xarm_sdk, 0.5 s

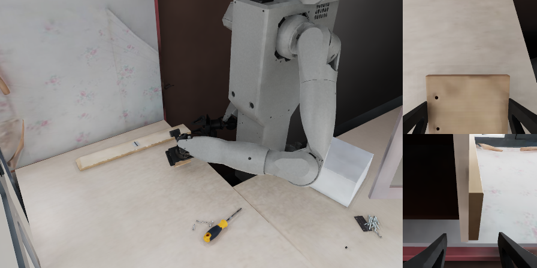R 171 -330 4, 95 -30 1, -1 1 100, 53. L 388 -95 57, -20 -60 -78, -98 18 11, 78. Camera 953 914 969, -46 -68 -56, -83 56 0
right.set_servo_cartesian([170.7, -330.4, 3.7, 89.2, 0.1, 72.3])
right.set_gripper_position(496)
left.set_servo_cartesian([388.4, -94.8, 56.6, 172.3, -38.2, -95.8])
left.set_gripper_position(737)

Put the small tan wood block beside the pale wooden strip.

right.set_servo_cartesian([170.9, -330.6, 3.9, 89.2, 0.1, 72.3])
right.set_gripper_position(508)
left.set_servo_cartesian([411.2, -176.6, 56.4, 170.4, -36.3, -93.6])
left.set_gripper_position(616)
